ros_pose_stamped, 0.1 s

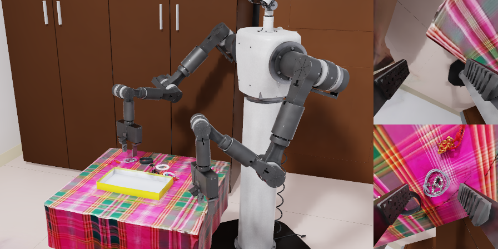R 594 -191 51, 3 1 -100, 44 -90 0, 68. L 469 445 90, -5 3 -100, 4 -100 -3, 80. Camera 989 1678 878, -32 -88 -34, -94 34 0
right_pose: {position: {x: 0.5936, y: -0.1908, z: 0.0515}, orientation: {x: -0.974, y: -0.226, z: -0.016, w: 0.002}}
right_gripper: {position: 0.0676}
left_pose: {position: {x: 0.4688, y: 0.4454, z: 0.0901}, orientation: {x: -0.999, y: -0.019, z: 0.026, w: 0.015}}
left_gripper: {position: 0.0800}

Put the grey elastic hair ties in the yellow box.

right_pose: {position: {x: 0.5936, y: -0.1918, z: 0.0486}, orientation: {x: -0.975, y: -0.223, z: -0.019, w: 0.002}}
right_gripper: {position: 0.0683}
left_pose: {position: {x: 0.4687, y: 0.4455, z: 0.0901}, orientation: {x: -0.999, y: -0.019, z: 0.025, w: 0.015}}
